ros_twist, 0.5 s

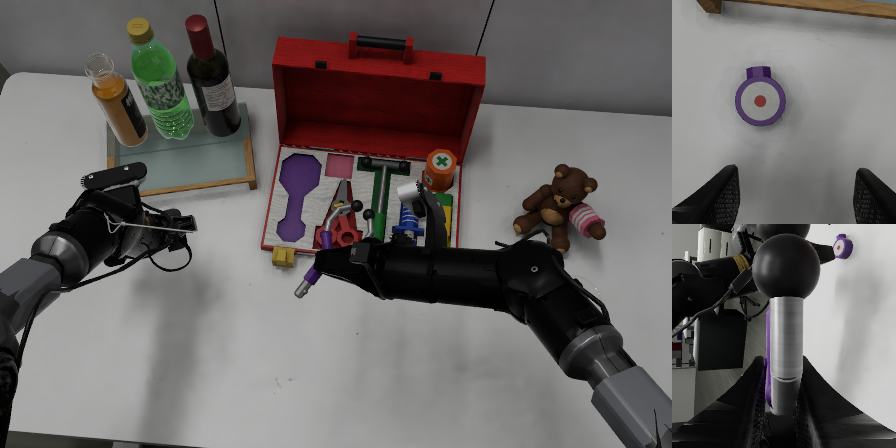R 276 14 269, 17 91 -38, 13 -41 -90, 13. L 354 272 89, 29 5 -95, 34 -94 5, 56. Camera 4 -22 954, 42 4 -91, 10 -99 0

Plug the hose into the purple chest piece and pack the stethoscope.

right_twist: {linear: {x: 0.000, y: 0.000, z: 0.000}, angular: {x: 0.00, y: 0.00, z: 0.00}}
right_gripper: {position: 0.000}
left_twist: {linear: {x: 0.030, y: 0.033, z: -0.030}, angular: {x: 0.04, y: 0.04, z: 0.13}}
left_gripper: {position: 0.057}
